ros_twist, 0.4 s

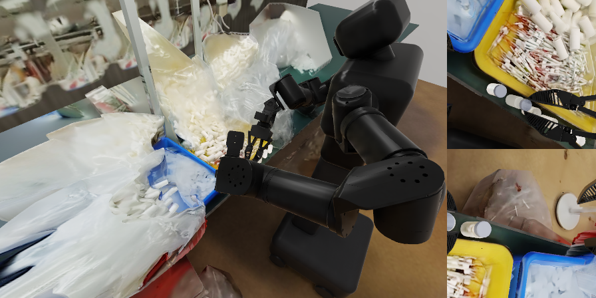R 261 243 58, -9 72 -69, 99 12 0, 17. L 243 392 116, 24 -52 -82, -91 -41 0, 48. Camera -10 805 765, 41 -56 -72, -81 -59 0

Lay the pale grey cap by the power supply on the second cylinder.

right_twist: {linear: {x: -0.001, y: 0.008, z: -0.015}, angular: {x: -0.01, y: 0.01, z: 0.02}}
right_gripper: {position: 0.028}
left_twist: {linear: {x: 0.000, y: 0.000, z: 0.000}, angular: {x: 0.00, y: 0.00, z: 0.00}}
left_gripper: {position: 0.050}
